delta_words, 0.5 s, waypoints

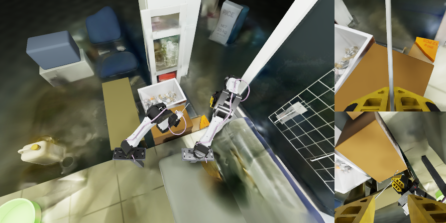R 341 850 542, -36 93 -7, -17 -14 -98, 33. L 107 1048 534, 51 54 67, 74 12 -66, 3. Camera 1264, 1 87 49, 100 -1 0

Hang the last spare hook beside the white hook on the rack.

R left 106 down 94 away 23 tipnear 17 cw 16 tipleft 29 open 1 L right 6 up 14 away 6 tipaway 3 tipright 2 close 3
